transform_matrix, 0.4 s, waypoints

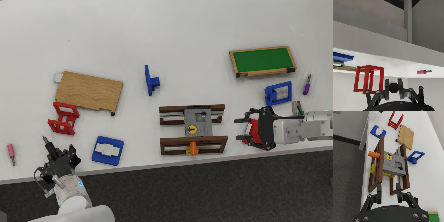R 521 -114 127, 24 83 -50, 90 0 43, 27. L 535 300 44, 71 30 -63, -48 87 -12, 17. Camera 193 89 1060, 38 -5 -92, -12 -99 0
right matrix: -0.359 0.902 0.240 0.521 0.558 0.001 0.830 -0.114 0.748 0.432 -0.504 0.127; gripper: 0.027
left matrix: -0.515 -0.476 0.713 0.535 -0.387 0.871 0.302 0.300 -0.764 -0.121 -0.633 0.044; gripper: 0.017

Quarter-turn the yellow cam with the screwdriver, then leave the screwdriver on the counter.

right matrix: -0.359 0.902 0.241 0.521 0.558 0.001 0.830 -0.114 0.748 0.433 -0.504 0.127; gripper: 0.028
left matrix: -0.516 -0.478 0.711 0.534 -0.325 0.877 0.354 0.316 -0.793 -0.048 -0.608 0.036; gripper: 0.000
